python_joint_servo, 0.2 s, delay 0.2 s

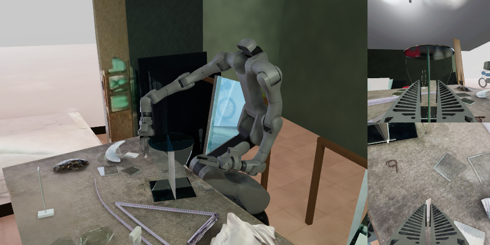R joints -20 -38 -63 -68 6 -36 60, 590 -181 52, 12 32 -94, 94 -33 0, 8. L joints 94 -8 -14 -51 -18 -79 -39, 378 225 164, 96 -9 27, -9 -100 -1, 39. Camera 1006 1690 959, -32 -88 -34, -94 34 0
right.servo_j([-0.347, -0.664, -1.091, -1.183, 0.097, -0.624, 1.040])
right.gripper.move(0.008)
left.servo_j([1.644, -0.144, -0.242, -0.896, -0.307, -1.372, -0.672])
left.gripper.move(0.039)

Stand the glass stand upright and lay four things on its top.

right.servo_j([-0.322, -0.722, -1.064, -1.348, 0.119, -0.755, 1.082])
right.gripper.move(0.006)
left.gripper.move(0.040)
